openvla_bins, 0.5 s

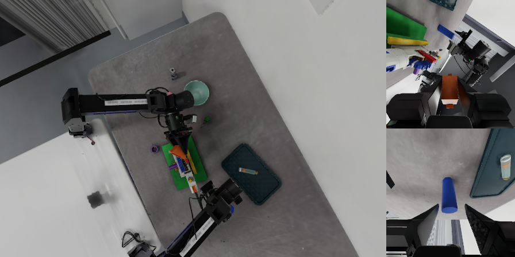R 143 320 791, 35 44 83, 79 -62 -1, 59. L -40 85 718, 27 96 8, 56 -9 -83, 30. Camera 936, 0 -11 -99

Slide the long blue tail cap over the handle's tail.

131 131 135 122 126 127 176 128 128 128 128 128 128 0
